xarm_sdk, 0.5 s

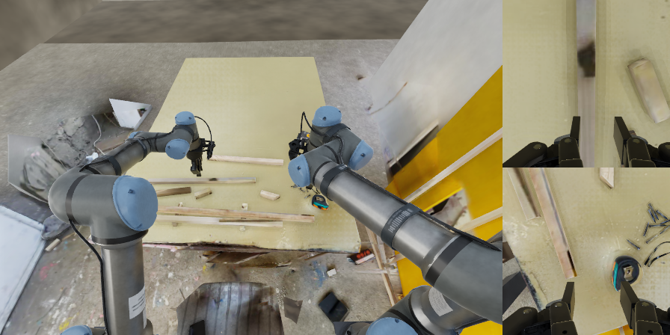R 501 -282 216, -1 0 -100, 92 -39 0, 43. L 693 192 62, -6 -1 -100, -100 4 6, 32. Camera -42 -68 951, 65 1 -76, -2 -100 -3
right.set_servo_cartesian([500.6, -281.8, 216.0, -179.8, 0.2, 67.0])
right.set_gripper_position(418)
left.set_servo_cartesian([693.2, 191.7, 62.1, 176.8, -0.6, -92.1])
left.set_gripper_position(309)

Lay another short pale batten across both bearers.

right.set_servo_cartesian([500.6, -281.7, 216.3, -179.7, 0.2, 67.0])
right.set_gripper_position(414)
left.set_servo_cartesian([701.8, 195.0, 54.4, 176.8, -0.5, -92.0])
left.set_gripper_position(311)
